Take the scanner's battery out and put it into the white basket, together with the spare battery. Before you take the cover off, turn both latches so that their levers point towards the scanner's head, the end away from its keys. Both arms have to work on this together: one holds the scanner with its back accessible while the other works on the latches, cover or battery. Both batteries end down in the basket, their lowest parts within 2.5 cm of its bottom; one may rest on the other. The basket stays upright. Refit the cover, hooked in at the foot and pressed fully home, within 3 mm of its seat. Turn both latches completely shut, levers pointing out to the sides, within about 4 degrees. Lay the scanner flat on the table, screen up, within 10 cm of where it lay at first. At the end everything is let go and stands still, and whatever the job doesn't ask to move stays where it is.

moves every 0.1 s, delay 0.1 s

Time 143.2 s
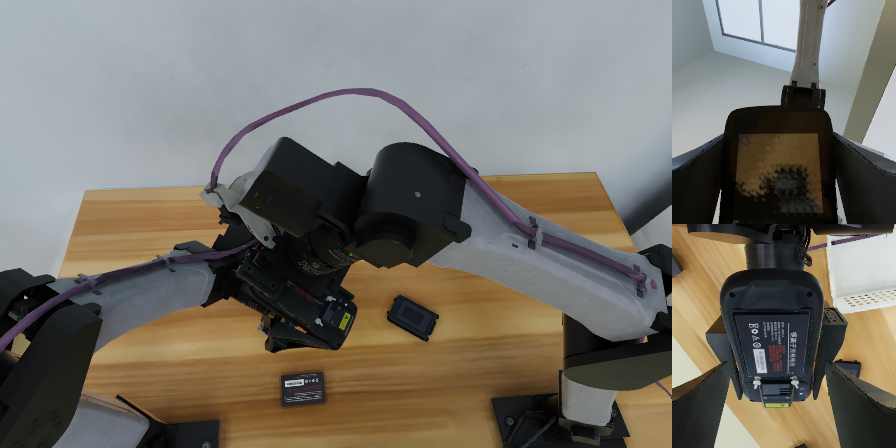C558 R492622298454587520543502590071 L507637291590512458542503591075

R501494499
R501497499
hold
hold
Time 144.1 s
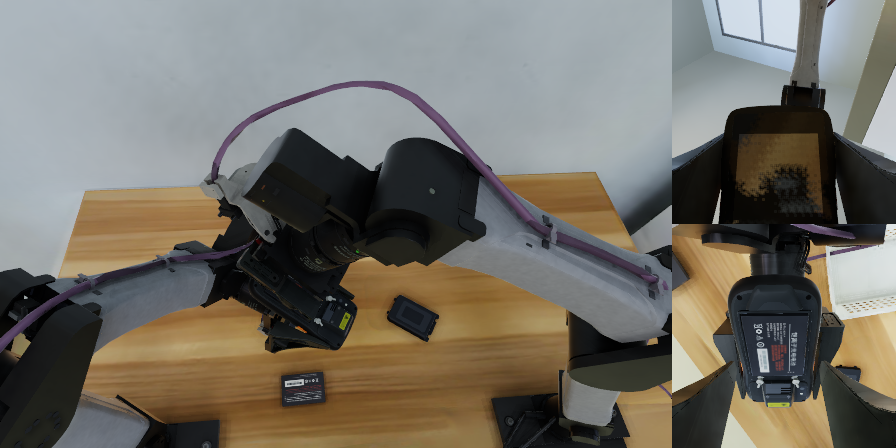C558 R491619298450584521542503590063 L507637291590512458542503591075

R500518499500500498500
R500520500
R501519500500500498500
R500518500
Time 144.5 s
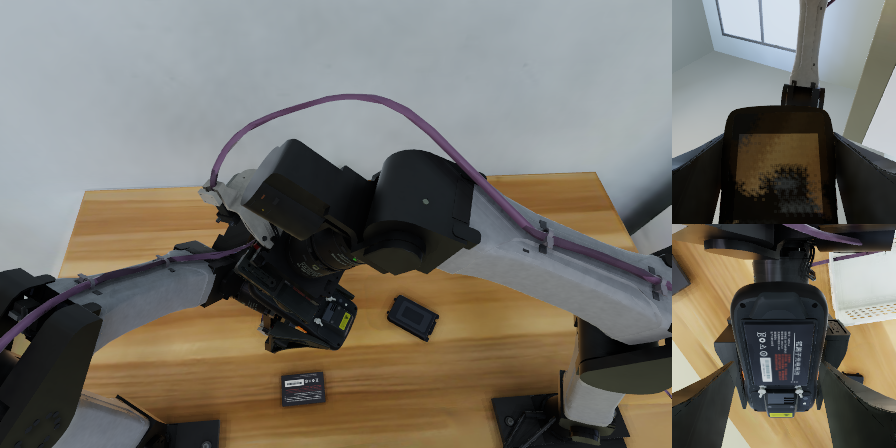C558 R489622298448583521542503591062 L507637291590512458542503591075

R502515500
R503512500
R503511500
R503510500
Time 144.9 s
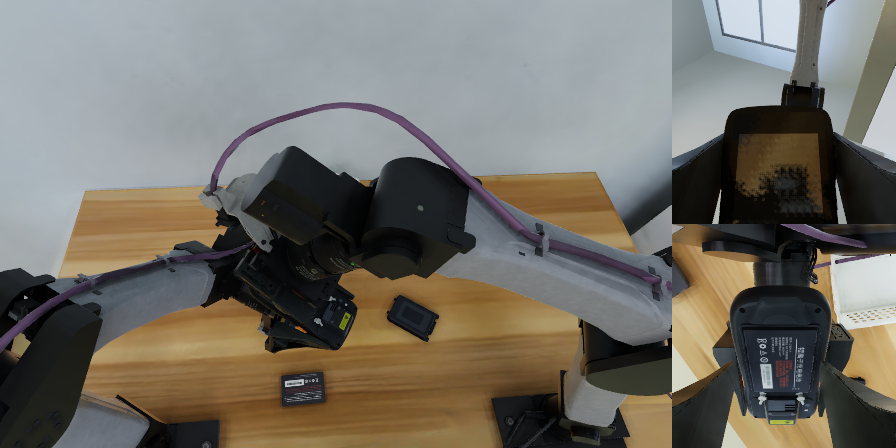C558 R489623298448583521542503591062 L507637291590512458542503591075

R503510500
R503510500
R502509500
R501506500
R500502500
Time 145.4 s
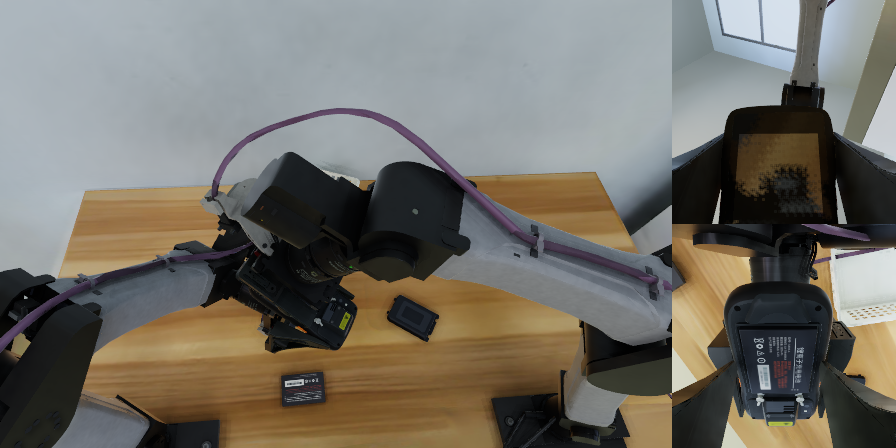C558 R490625298450584521542503591062 L507637291590512458542503591075

R500501500
hold
R500501500501500500460
R500501500500500500460
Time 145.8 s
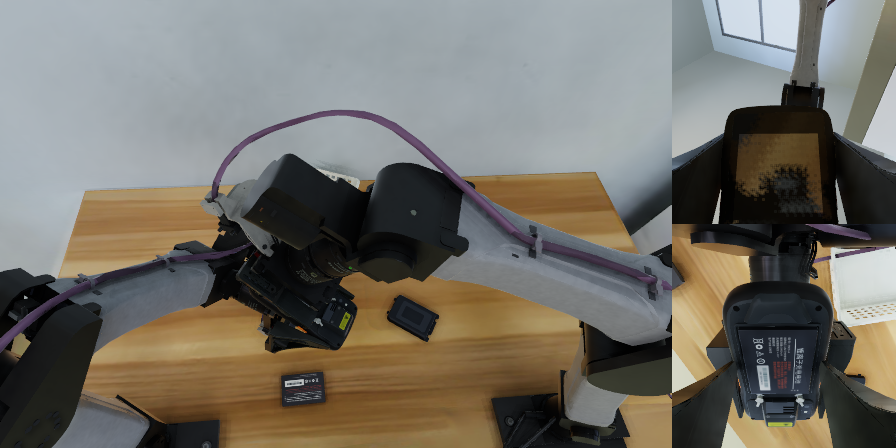C558 R490625298450584521542502591055 L507637291590512458542502591075

R500501500500500500460
R500501500500500500460
R500500500500500500460
hold
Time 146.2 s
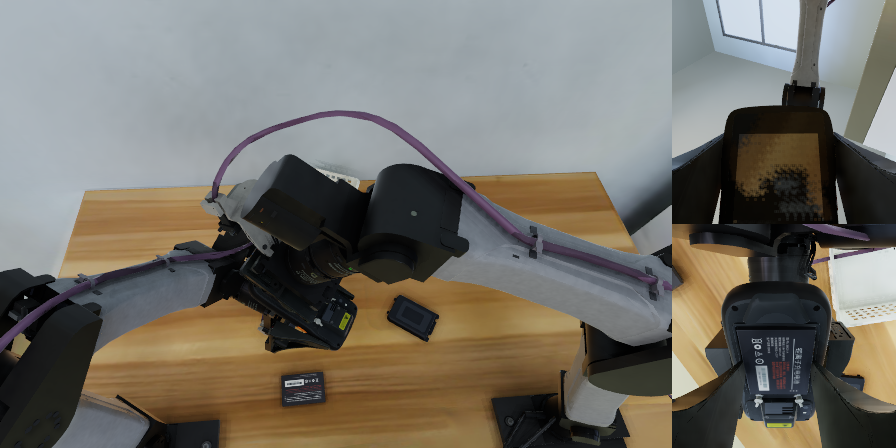C558 R490625298450584522542502591049 L507637291590512458542502591075

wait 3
R501499499
R502497499
R503494499
R504492498
R504490498
R505487497
R506481497
R508477496
R509473495 L499502501
R511471495 L499504501
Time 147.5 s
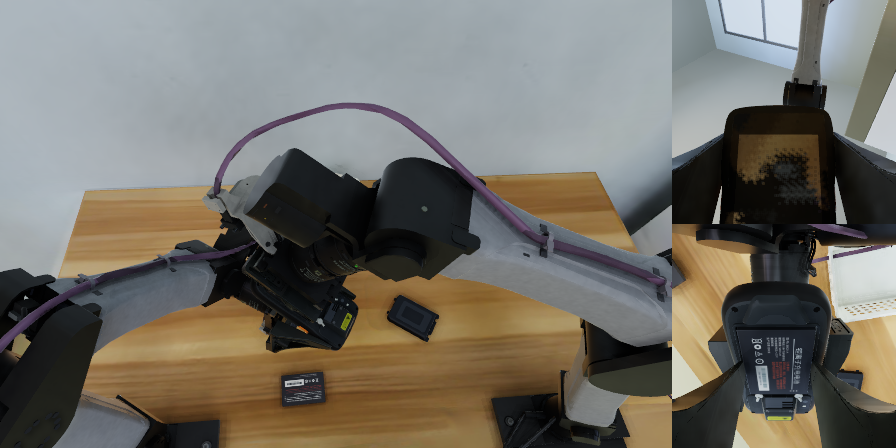C558 R492622297451584521542502591049 L507636291590511457543502590075

R505478498 L499503501
R497484501501500504490 L500504499
R497492501 L500503499
R498493501 L500503499
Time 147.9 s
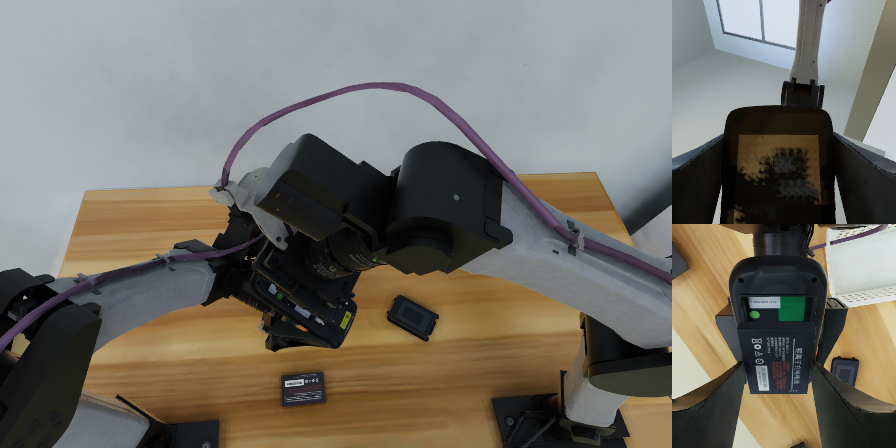C558 R494618296451585521542502591049 L507636291590511458542502591075

R497493501 L500504499
R497493501 L500503499
R496496501 L500503499
R498501501 L500502499
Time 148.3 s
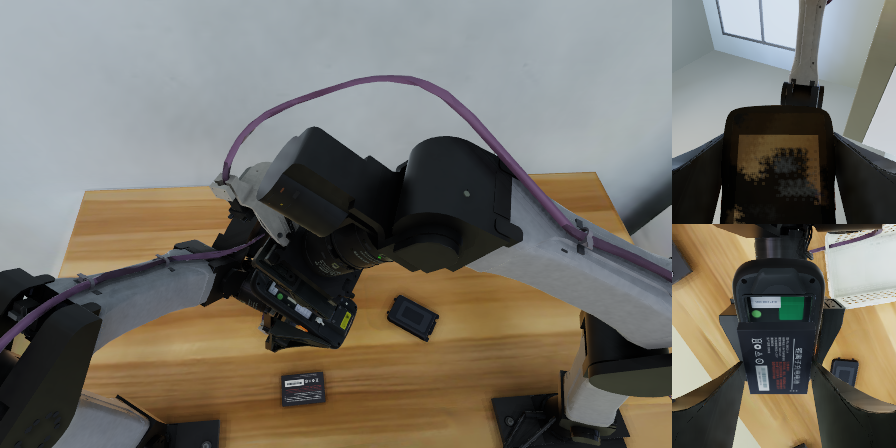C558 R494615296449583522542502591049 L507637291590511458542502591075

R498504501
R498504501
R498504501
R499503501
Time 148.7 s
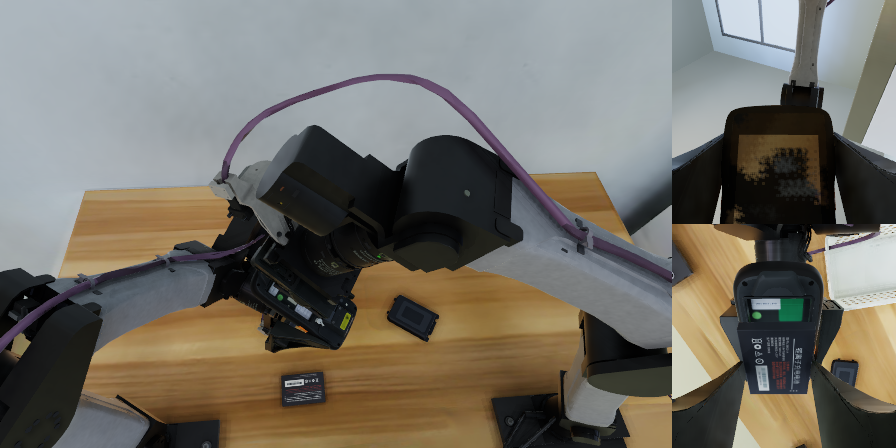C558 R494615296449583522542502591049 L507637291590512458542503591075

hold
hold
hold
R505497509
R510495517
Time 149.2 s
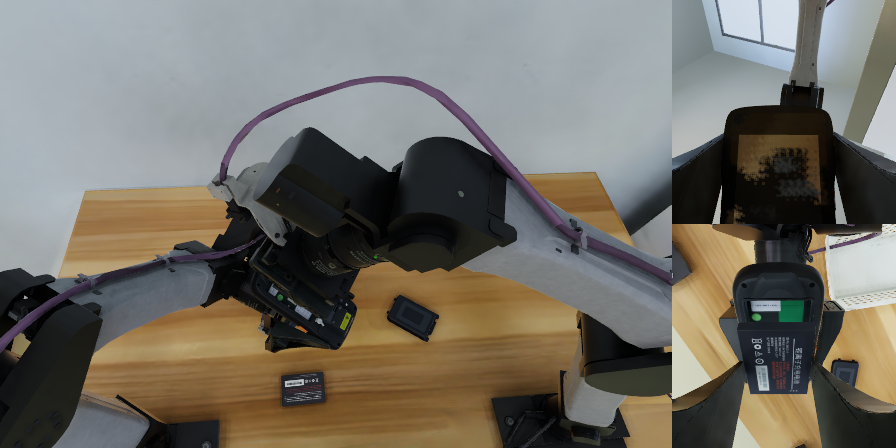C558 R494616296450584521542502591049 L507637291590512458542502591075

R514502538501498500490
R517510557501496500490
R517521566502494500490
R516529563502491498490
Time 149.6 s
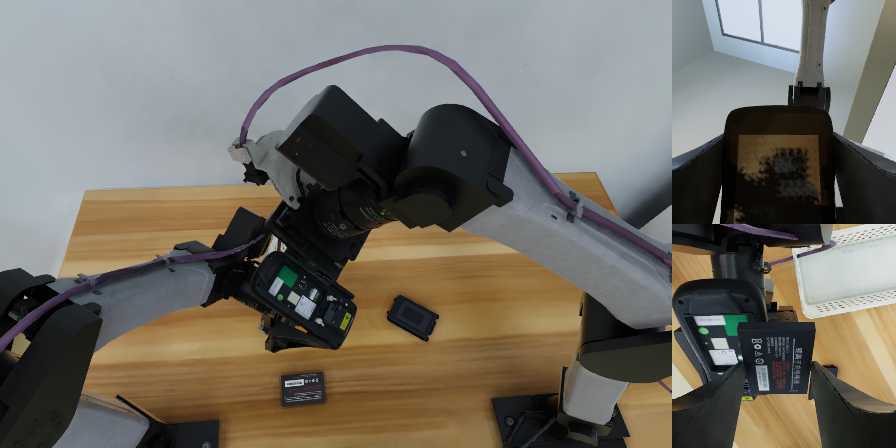C558 R497617311450583524544501590049 L507637291590512458542502591075

R510535557501489498490
R503540555501488498490
R499552556500487496490
R498558556499487495490
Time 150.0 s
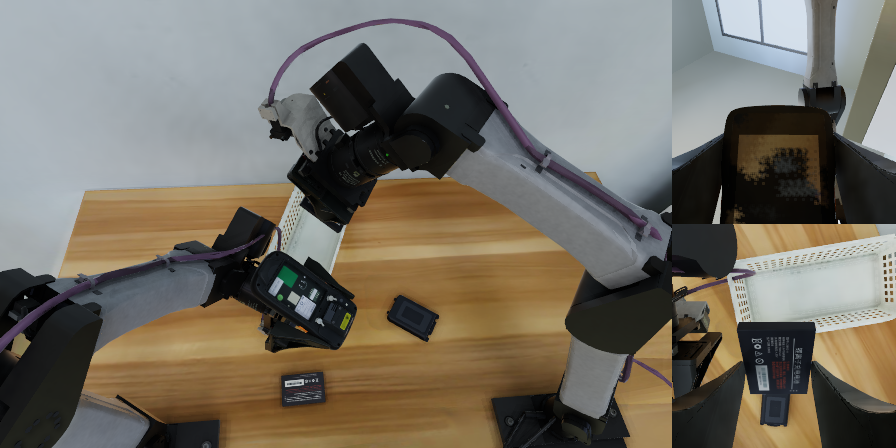C558 R499625334448581526540497591049 L507637291590512458542502591075

R497556556500487497490
R495548556501488499490
R493536547501489500490
R493530537501490501490
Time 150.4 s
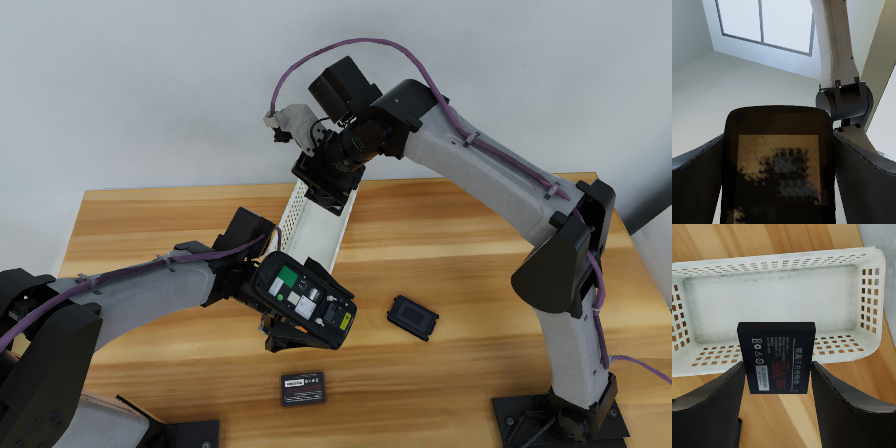C558 R499645354451585521533495594049 L507637291590512458542502591075

R495524519498492500490
R497520507496494499490
R497510501497496500490
R498503500498497501490
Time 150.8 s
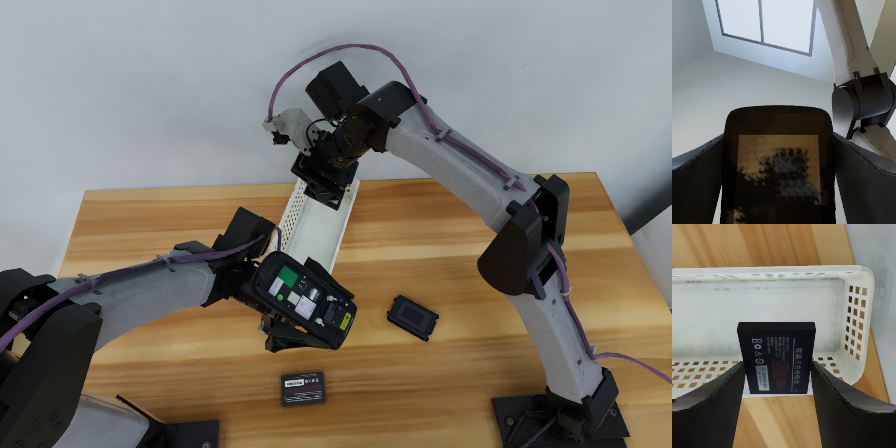C558 R498654361453586518528496596049 L507637291590512458542502591075

hold
hold
R498502500
R499503499
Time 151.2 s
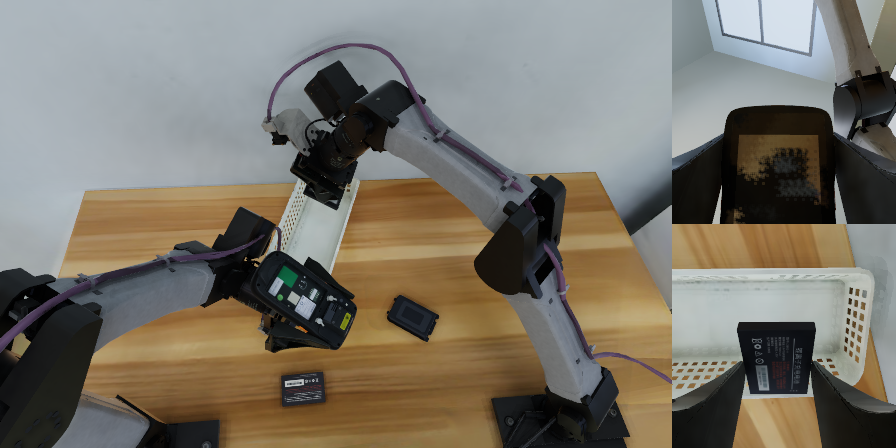C558 R498654361453586517527496596049 L507637291590512458542502591075

R500502500
R500501500
hold
hold
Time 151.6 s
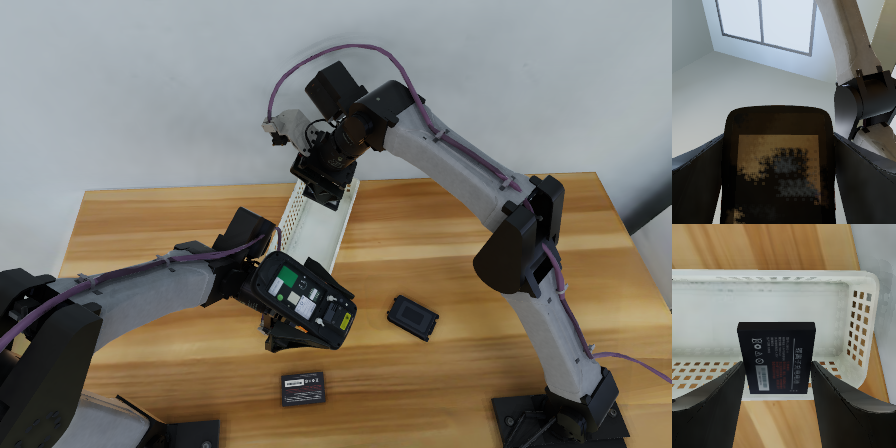C558 R497655361452586515526497597049 L507637291590512458542502591075

hold
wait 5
R500506500
R500511500499501499490
R500523499497501497490
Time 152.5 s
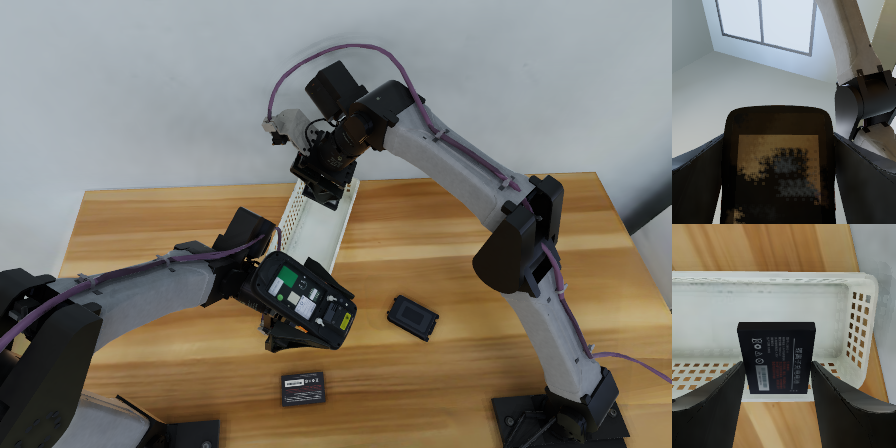C558 R497654361451586515525497597049 L507637291590512458542502591075

R501534497495501495490
R501543497495501494490
R502546497495501494490
R503544496496501495490
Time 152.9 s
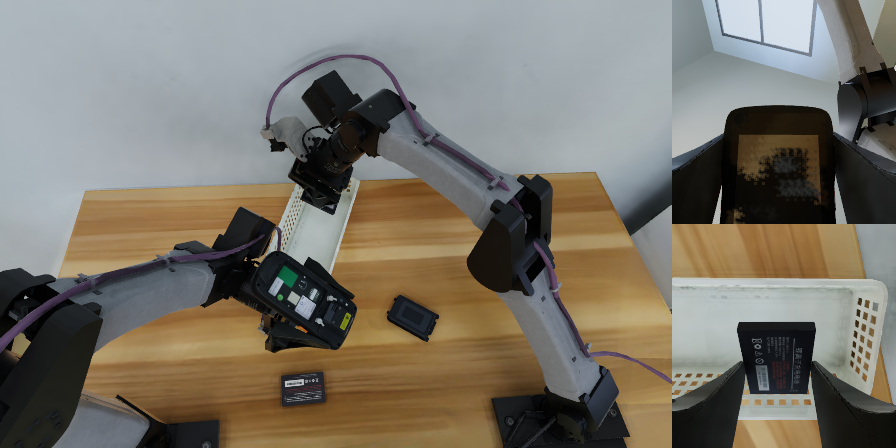C558 R496661362453587514525498597049 L507637291590512458542502591075

R503543495497501496490
R504539494497501497490
R506535493497501497490
R505525493498501497490
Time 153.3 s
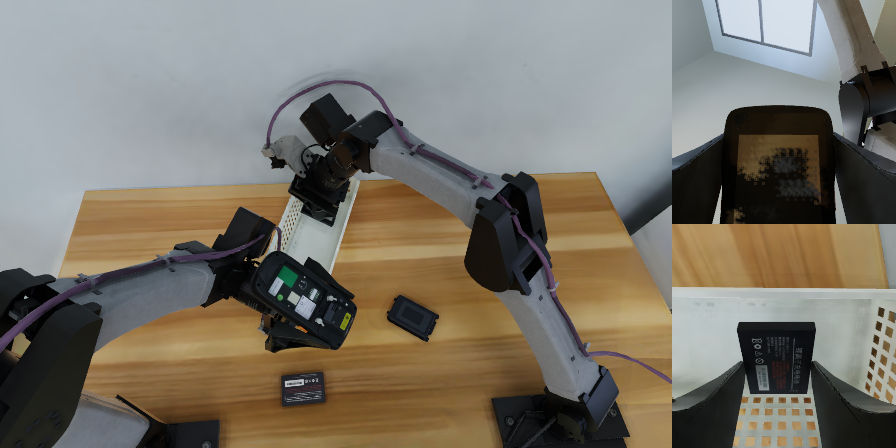C558 R496673362454588513525500597049 L507637291590512458542502591075

R505519494498501497490
R504512495
R503510495
R504511495
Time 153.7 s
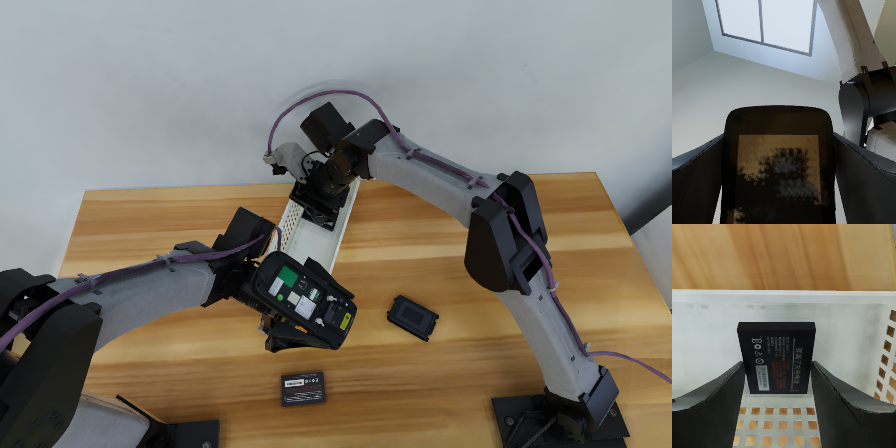C558 R496676362454588512525500597049 L507637291590512458542502591075

R504510495
R504510495
R504510495
R503508495
R502504497
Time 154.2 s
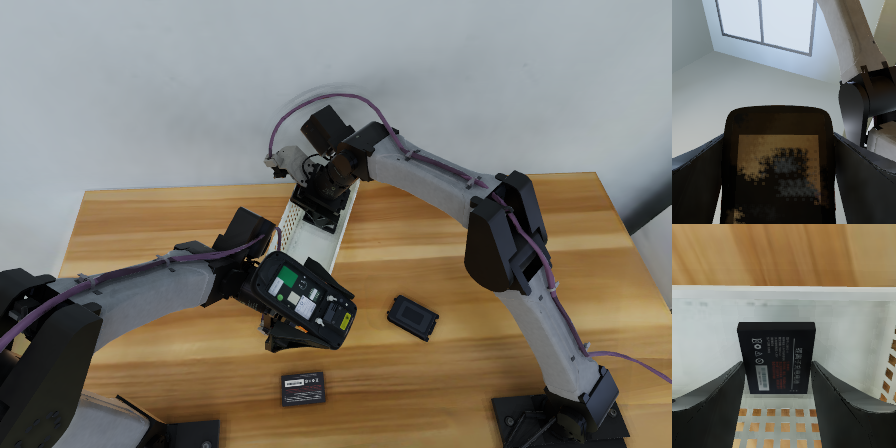C558 R497678361455589511525501597049 L507637291590512458542502591075

hold
hold
R500498501
R500498500
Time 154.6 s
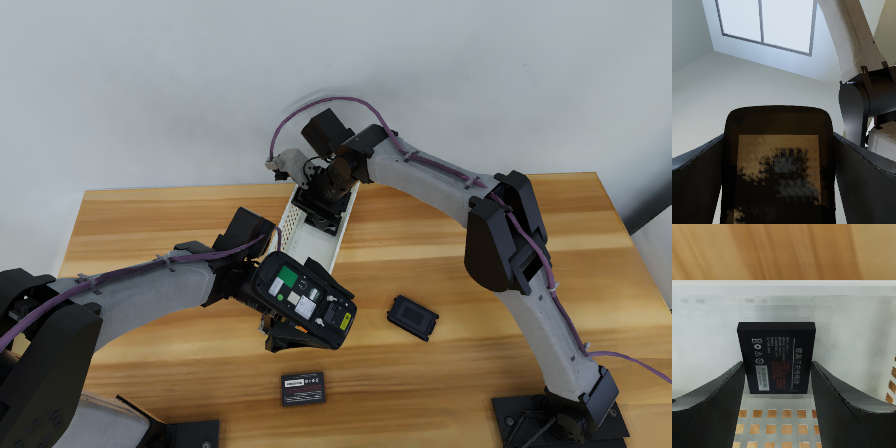C558 R498679361457589511526501596049 L507637291590512458542502591075

R500498500
R500498500
R500497501
R499497501
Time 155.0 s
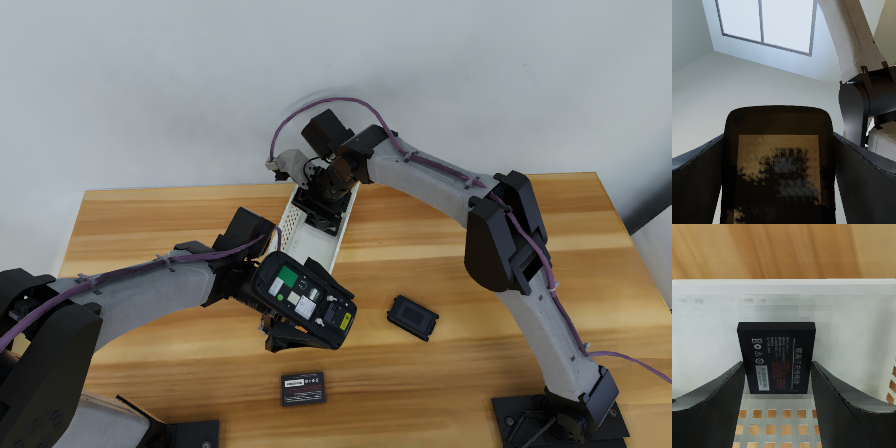C558 R498679361457589511527501596049 L507637291590512458542502591075

R499497500
R499497500
R499497501501500501514
R500497501501500501510
R500497500500500500508
R501497499
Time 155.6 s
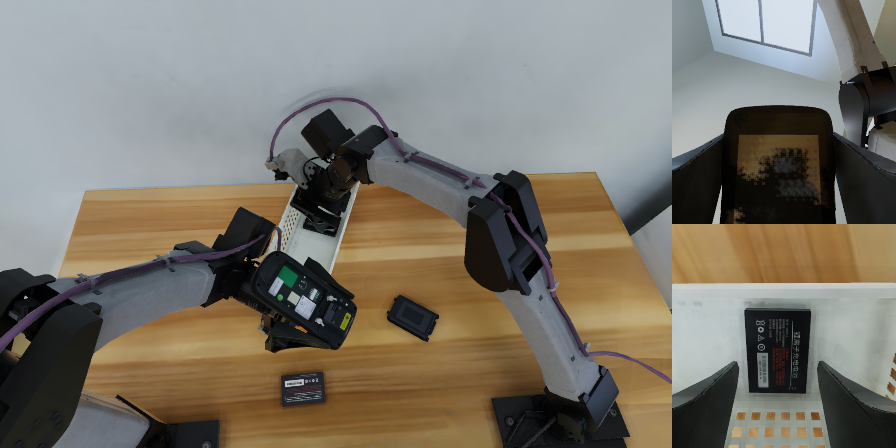C558 R497680361456589512527500596059 L507637291590512458542502591075

R500497499
R499496501
R499496501
R499496501
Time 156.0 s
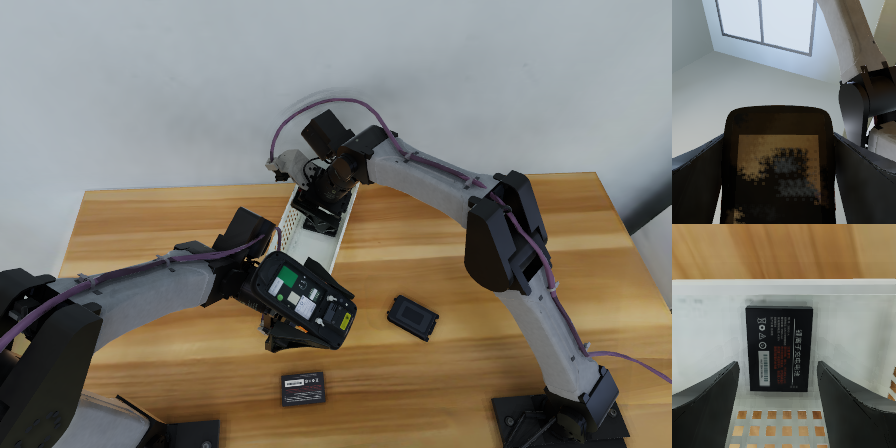C558 R498680361457590511527501596058 L507637291590512458542502591075

R499496502
R498496502
R498496502
R498496502
R499498501
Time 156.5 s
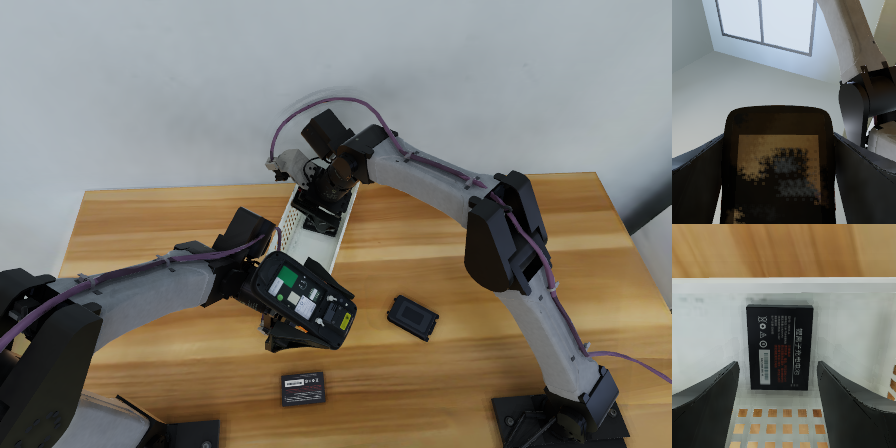C558 R498679361457590511527501596058 L507637291590512458542502591075

hold
hold
R500492500
R500484500
R499470501
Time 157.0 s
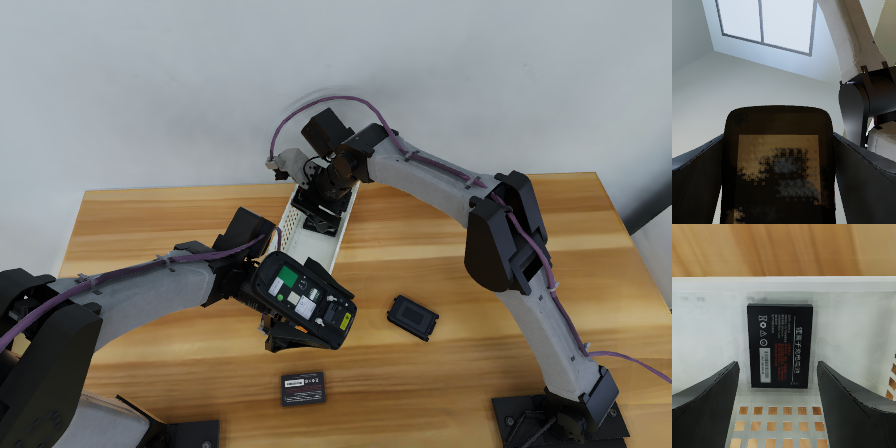C558 R498678361457590511527501596058 L507637291590512458542502591075

R497461502
R496454503505500505500
R496454504507500507500
R500460501506500506500
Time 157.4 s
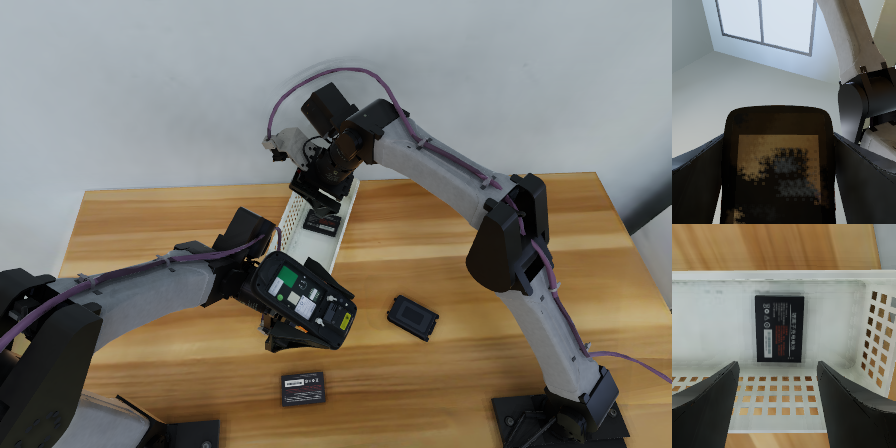C558 R497664361455588513527499596058 L507637291590512458542502591075

R500459500506500506500
R514468484503501503500
R527478469501503500500
R540497455497505495500
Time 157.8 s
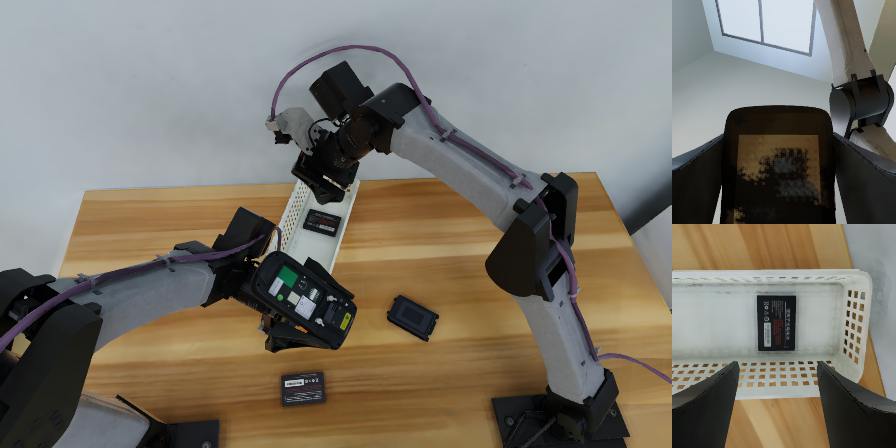C558 R499652359450585518527495596058 L507637291590512458542502591075

R544513450495506492500
R545528447493506489500
R545535447493506488500
R546533448493506489500
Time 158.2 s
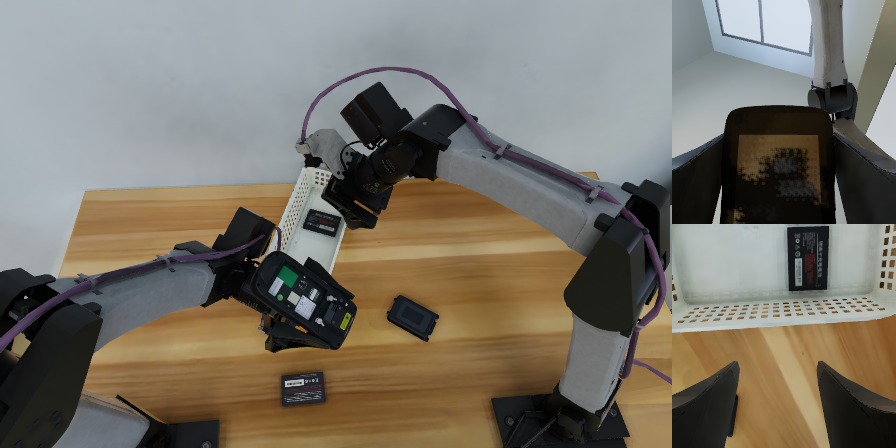C558 R514652344456588518532497595058 L507637291590512458542502591075

R547529448494507489500
R546527448494507490500
R546528448494507490500
R545534449494507490500
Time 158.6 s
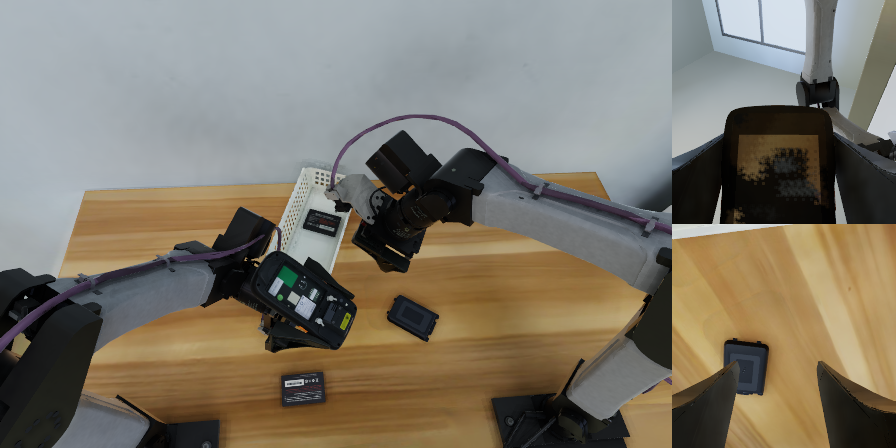C558 R529659327466593515537499593058 L507637291590512458542502591075

R545538451494507489500
R534544463495505491500
R524547476497504493500
R515542486497503494500
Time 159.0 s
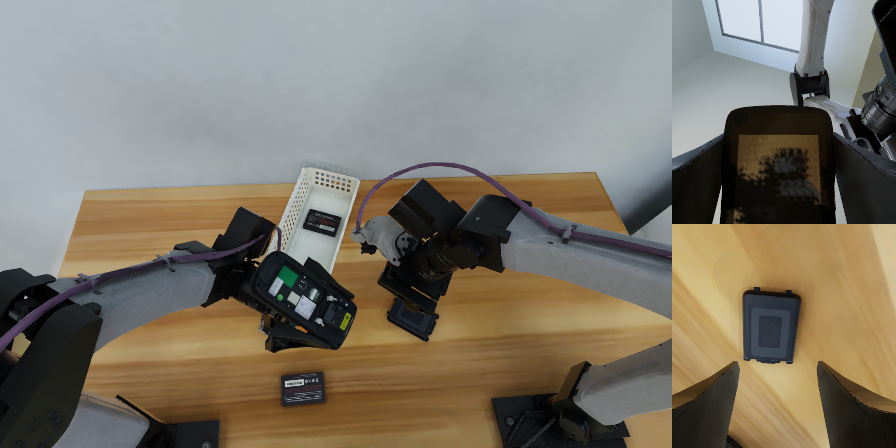C558 R540668314473595512542500591058 L507637291590512458542502591075

R513535488497501494500
R509526491497501495500
R510523491496500495500
R510520491496500494500
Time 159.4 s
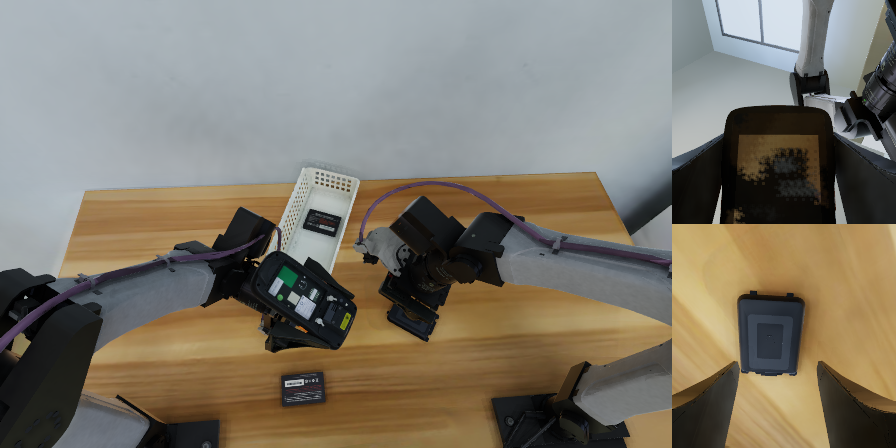C558 R541673313473595514544500590058 L507637291590512458542502591075

R510519491496500494500
R510519491496500494500
R510519491496500494500
R508515492497500495500
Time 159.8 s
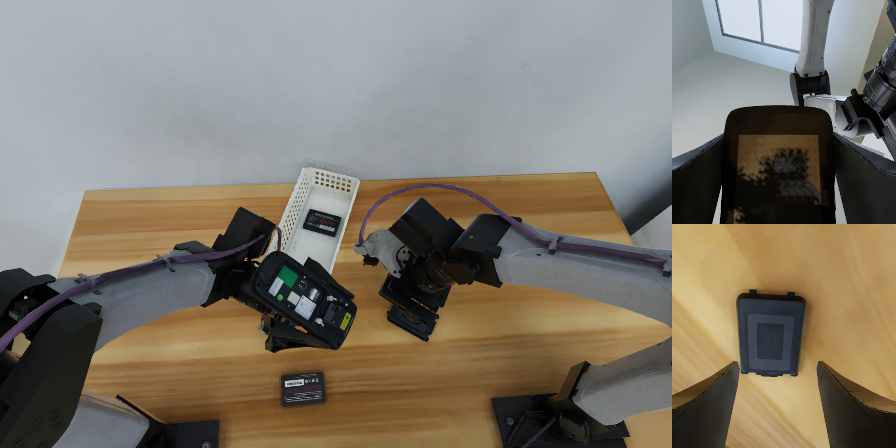C558 R542675313475596512544500590058 L507637291590512458542502591075

R504508495
R501503498
hold
hold
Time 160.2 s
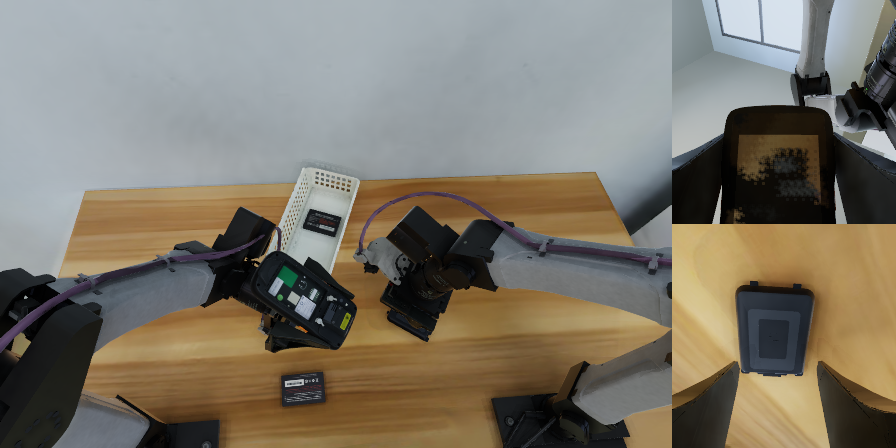C558 R543678311478597511544500590058 L507637291590512458542502591075

hold
R500504499500502500516
R499507498499504499516
R500509497499505498509
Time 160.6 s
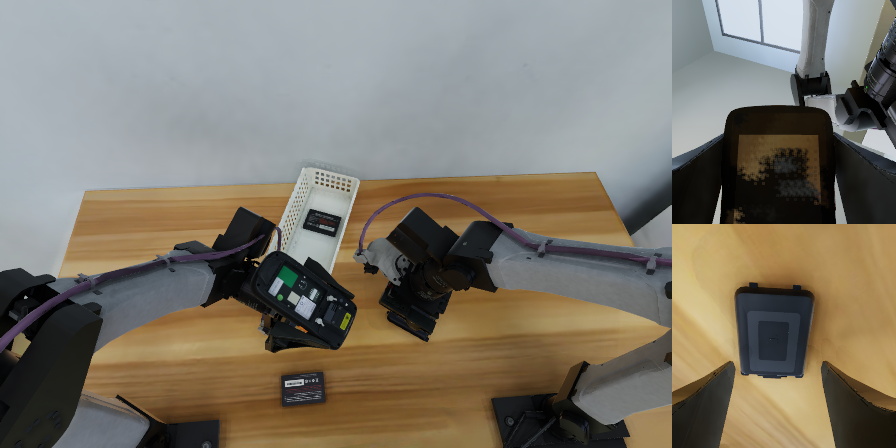C558 R543679311478597511545500589069 L507637291590512458542502591075

R500510497499506498500
R500509498500504499500
R501508499500503499500
R501506500
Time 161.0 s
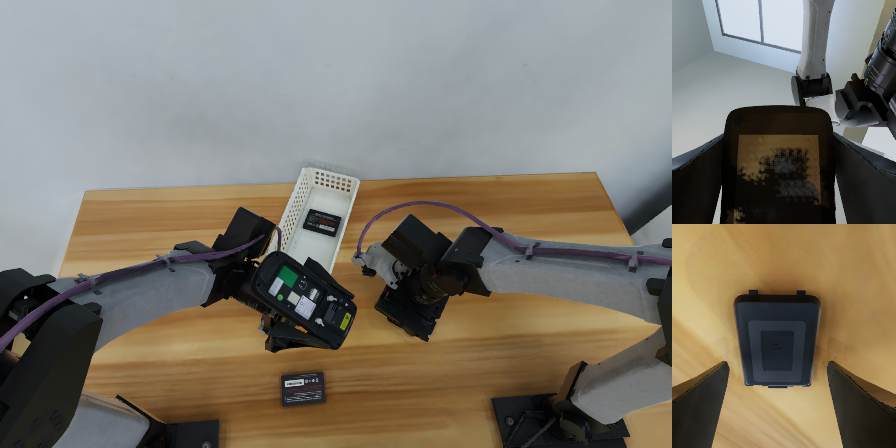C558 R543682310480597511549500587074 L507637291590512458542502591075

R501506500
R501507500
R501506500
R501503499
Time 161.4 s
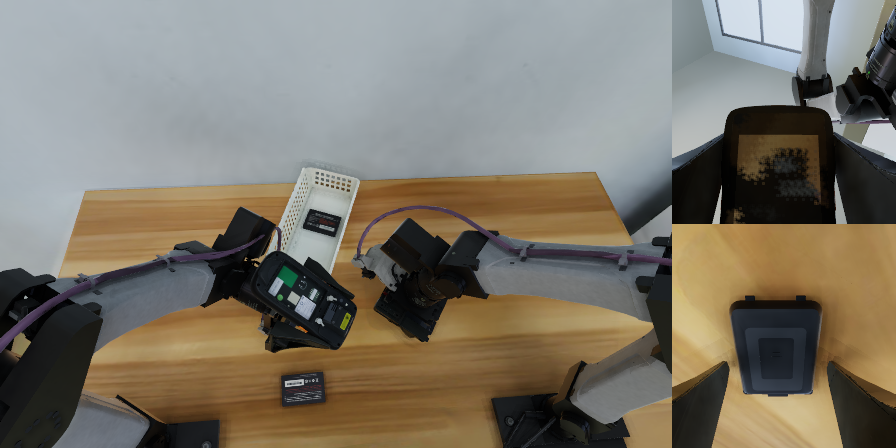C558 R543685310480597511550500587074 L507637291590512458542502591075

hold
hold
hold
R500500500500500500460
R500500500500500500460
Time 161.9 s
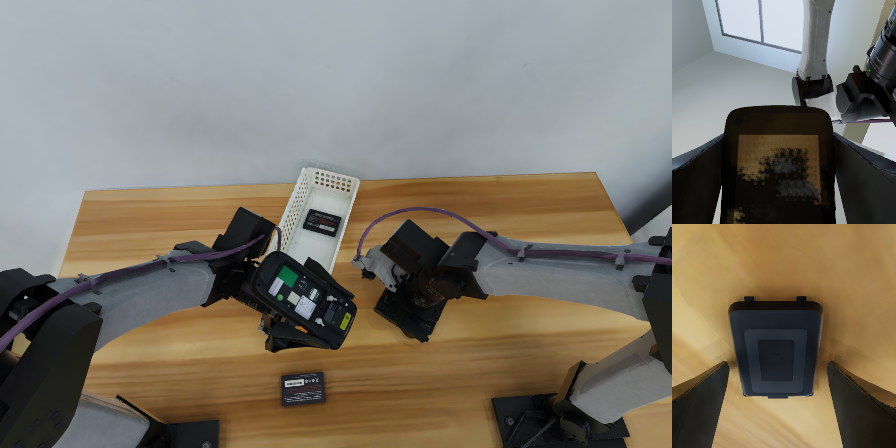C558 R543685310481597512550499587066 L507637291590512458542502591075

R500500500499500500460
R500500500499500500460
R500500500499500500460
hold
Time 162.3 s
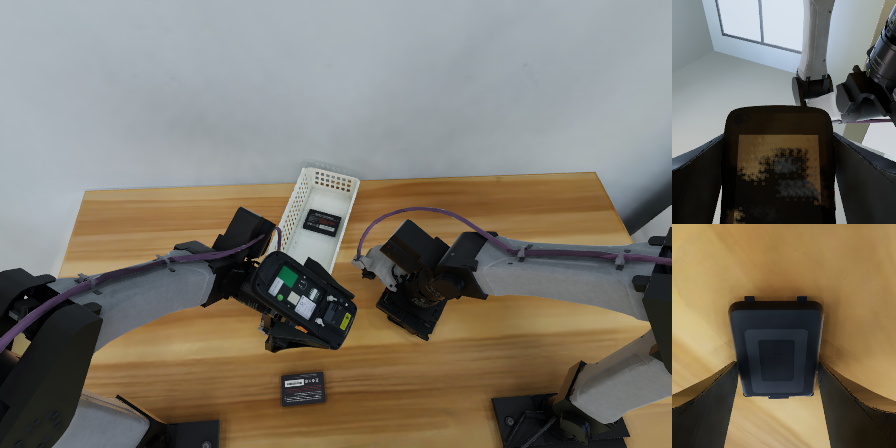C558 R544685310481597512550499587059 L507637291590512458542502591075

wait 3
R499494500
R499488500
R497484501
R494481504502500503490
R490468507503500505490
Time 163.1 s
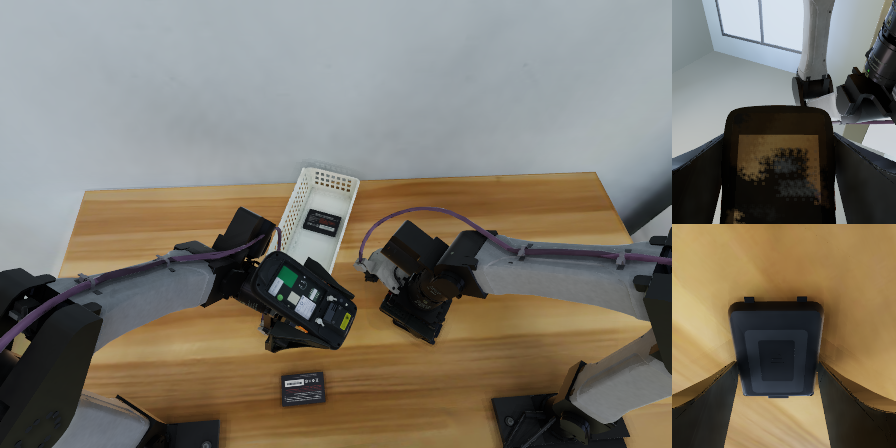C558 R546684308486599509550500587059 L507637291590512458542502591075

R489456508504500506490
R481435502507499511490
R476422495509498515490
R471417483511498519490
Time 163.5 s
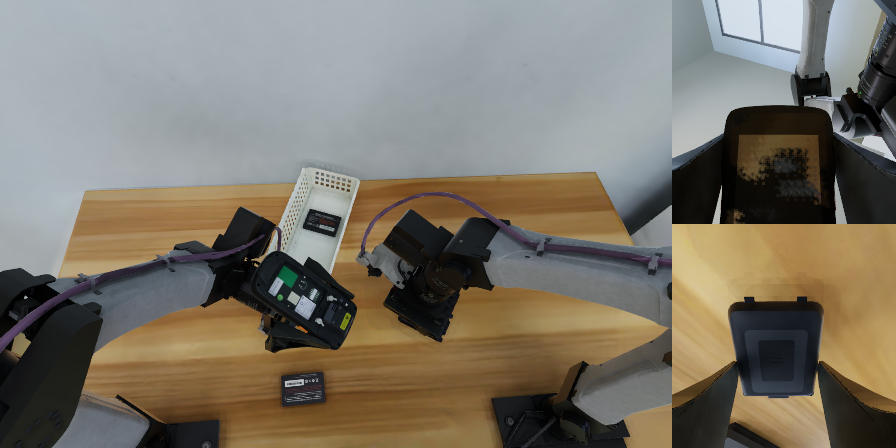C558 R547674307486599508549500587059 L507637291590512458542502591075

R470418475511498521490
R471421470510499521490
R472422469510500522490
R463424476510501521490
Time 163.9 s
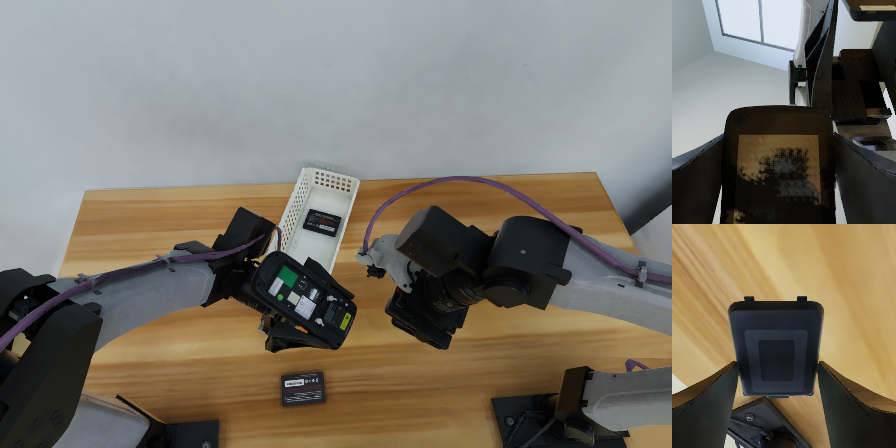C558 R538651297469594514543501590059 L507637291590512458542502591075

R457426483509502519490
R446435497508503516490
R440445506506504512490
R437454513505504508490
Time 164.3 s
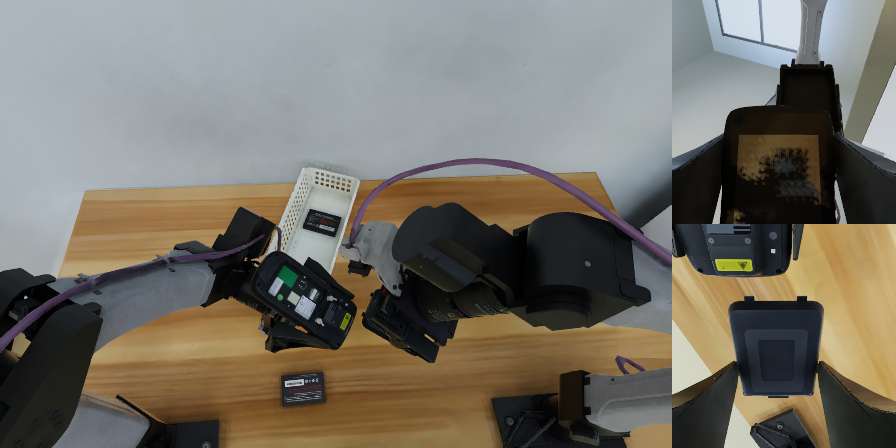C558 R523630290452586519541503591059 L507637291590512458542502591075

R435456514505502508490
R442465514505502509490
R451475512505501508490
R470489508504501506490
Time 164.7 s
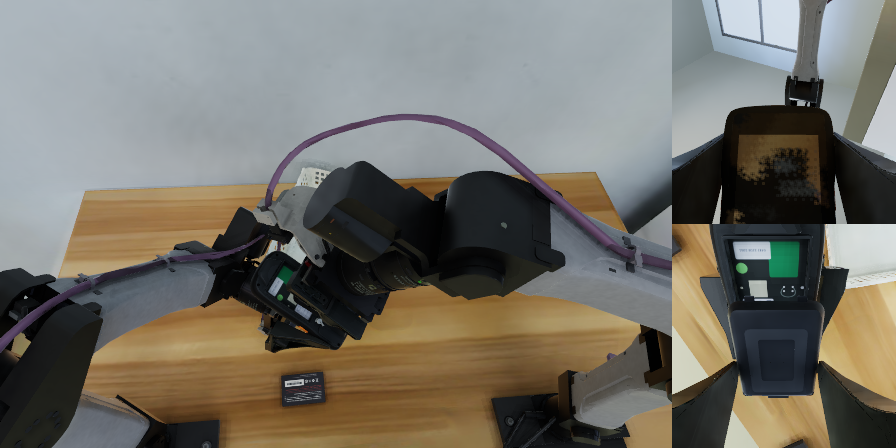C558 R501621294448583521541502591059 L507637291590512458542502591075

R482497506503501504490
R491496504503501504490
R494496503502501503490
R496498503502501503490
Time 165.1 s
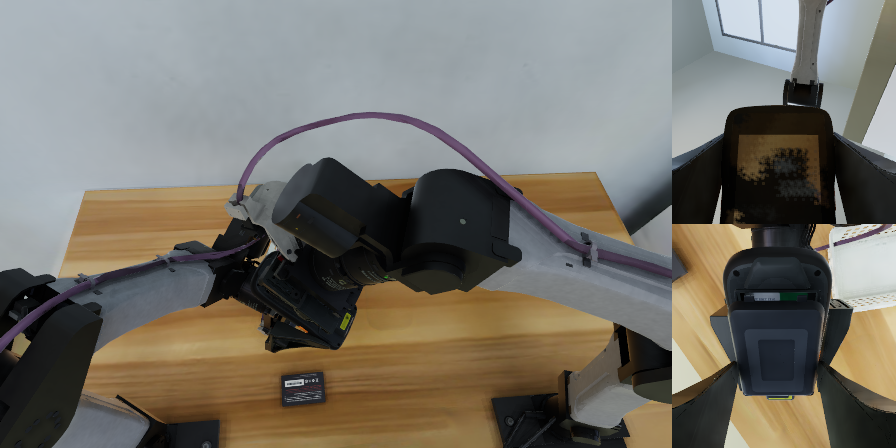C558 R495622296447582522541502591059 L507637291590512458542502591075

R496500503502501502490
R499500502
R500498502
R500498502
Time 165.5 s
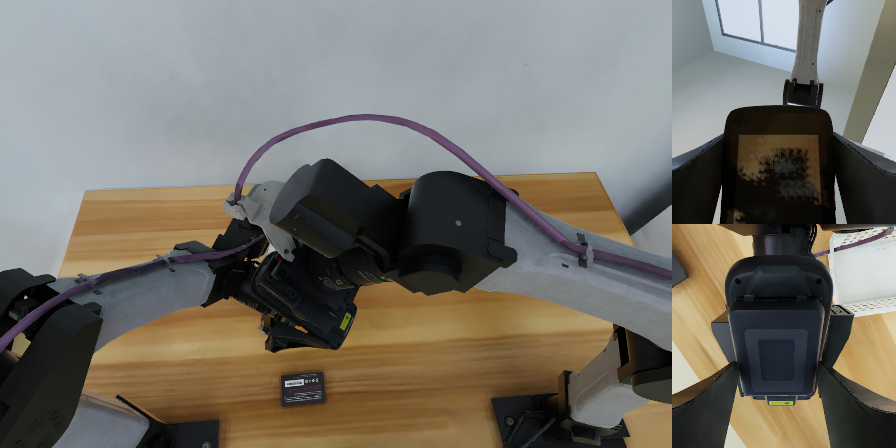C558 R494623296446581522541503591059 L507637291590512458542502591075

R500497502
R500497502
R500498501
R501498501
R501497500
R501496499
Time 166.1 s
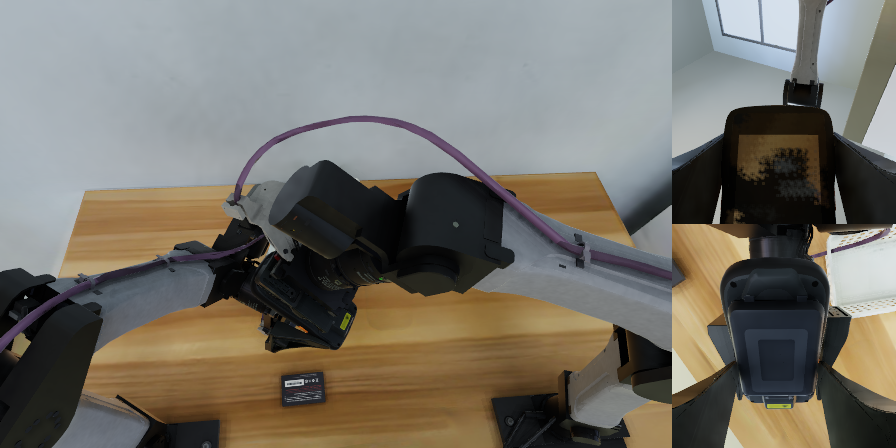C558 R494623297446581524542502591059 L507637291590512458542502591075

R500496499
R500496499
R500496499
R500496499
R501497499
R501498500501500502490
R501500500
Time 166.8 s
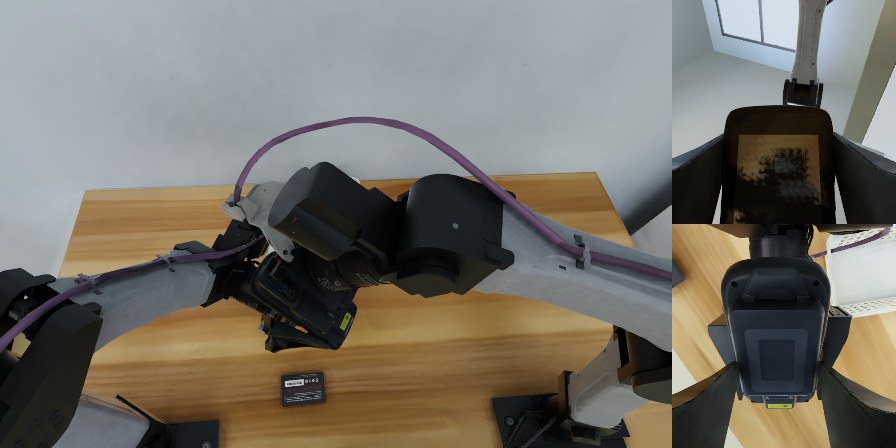C558 R494623296446581524542501591059 L507637291590512458542502591075

R503501499502499502490
R503502499
R503502499
R501503500
